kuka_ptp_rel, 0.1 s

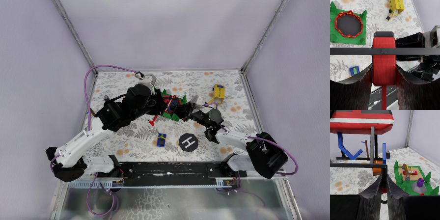R joints 36 75 26 64 -29 8, 253 -13 269, 39 89 23, 92 -40 0, 9. L joints -54 71 88 -48 -13 -38, 213 35 362, 69 -54 -48, -36 -83 42, 34. Camera -170 14 965, 51 2 -86, 0 -100 -2

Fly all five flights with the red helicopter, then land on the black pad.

R: PTP_REL {A1 0.50, A2 -0.39, A3 -0.18, A4 -0.29, A5 0.46, A6 -0.02}
R: GRIP(0.0)
L: GRIP(0.0)
